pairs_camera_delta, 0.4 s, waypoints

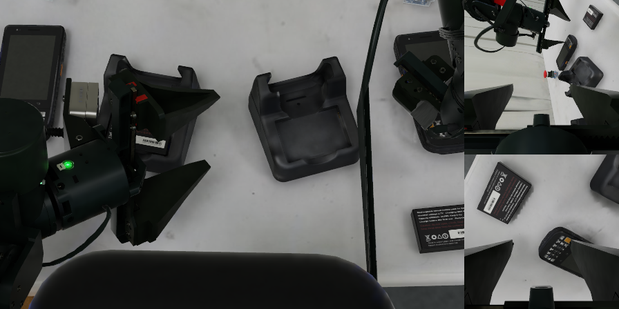R 223 -7 898, 6 34 94, -66 -70 29, 68. L -26 -16 763, 82 -35 46, -11 69 72, 83. Camera 849, 0 -50 -87

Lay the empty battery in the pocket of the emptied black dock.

R: position x=+1 y=+46 z=-10 rotation rx=-6.9 ry=+9.2 rz=+24.9 grip=-4 | L: position x=+0 y=+0 z=+0 rotation rx=+0.1 ry=+0.0 rz=+0.0 grip=+1
